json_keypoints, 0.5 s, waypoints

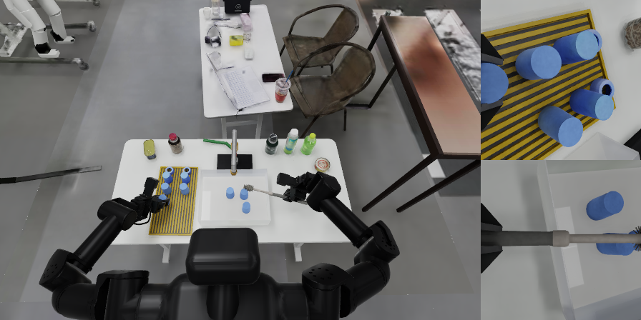R 448 -265 105, 6 35 -94, 98 -18 0, 15. L 453 322 54, 51 -25 -82, -39 -92 4, 37. Camera -7 -29 1252, 49 -1 -87, -1 -100 1
{"right": {"points": [440.0, -306.5, 216.9, 430.4, -261.6, 104.7, 464.7, -267.7, 104.7]}, "left": {"points": [391.6, 352.7, 151.8, 442.2, 296.1, 54.7, 464.3, 348.2, 52.4]}}

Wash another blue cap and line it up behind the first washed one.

{"right": {"points": [440.0, -306.9, 216.7, 437.7, -263.1, 104.6, 457.4, -266.6, 104.6]}, "left": {"points": [391.0, 351.9, 149.1, 437.4, 285.4, 52.5, 467.7, 356.7, 49.1]}}
